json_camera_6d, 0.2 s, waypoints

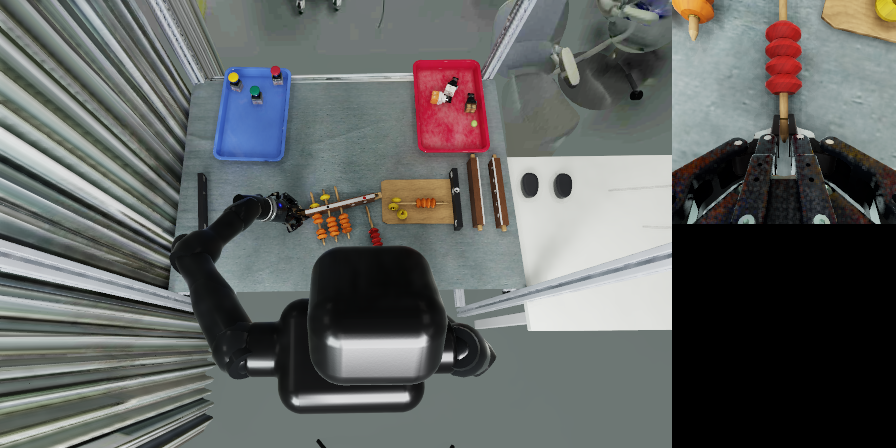R 146 105 1249, -10 -18 98, 97 -24 5, 10. L -106 -31 1301, 61 7 79, -26 -92 29, 21. Camera 1247, -2 -30 -96
{"right": {"position": [0.146, 0.105, 1.249], "rotation": [-0.225, -0.955, -0.194, 0.969, -0.239, 0.054], "gripper": 0.010}, "left": {"position": [-0.106, -0.031, 1.301], "rotation": [-0.748, 0.377, 0.546, -0.257, -0.923, 0.286], "gripper": 0.021}}

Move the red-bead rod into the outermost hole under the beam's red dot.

{"right": {"position": [0.145, 0.101, 1.248], "rotation": [-0.225, -0.954, -0.199, 0.969, -0.240, 0.056], "gripper": 0.000}, "left": {"position": [-0.106, -0.031, 1.301], "rotation": [-0.749, 0.376, 0.546, -0.256, -0.924, 0.285], "gripper": 0.000}}
